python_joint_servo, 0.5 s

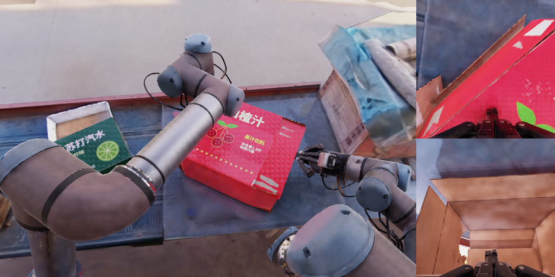R joints 36 -100 140 -102 -34 -122, 431 -300 161, 52 70 -49, -80 59 0, 2. L joints 53 -60 73 -94 -102 129, 564 -19 184, -26 -8 -96, 27 -96 0, 1. Camera 60 25 995, 48 -4 -87, -8 -100 0
right.servo_j([0.632, -1.740, 2.445, -1.785, -0.594, -2.131])
right.gripper.move(0.002)
left.servo_j([0.928, -1.048, 1.276, -1.634, -1.787, 2.249])
left.gripper.move(0.001)

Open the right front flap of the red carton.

right.servo_j([0.615, -1.819, 2.460, -1.808, -0.715, -2.071])
right.gripper.move(0.017)
left.servo_j([0.955, -1.077, 1.245, -1.567, -1.784, 2.267])
left.gripper.move(0.016)
